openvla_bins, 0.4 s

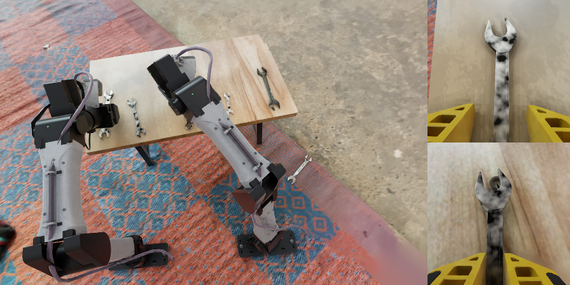R -79 -155 692, -3 -33 94, 100 -3 3, 13. L -335 -93 702, -5 -29 96, 100 -9 3, 40. Camera 876, -2 -46 -89

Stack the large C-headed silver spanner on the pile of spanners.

128 128 129 128 128 128 0 127 122 120 135 127 129 94
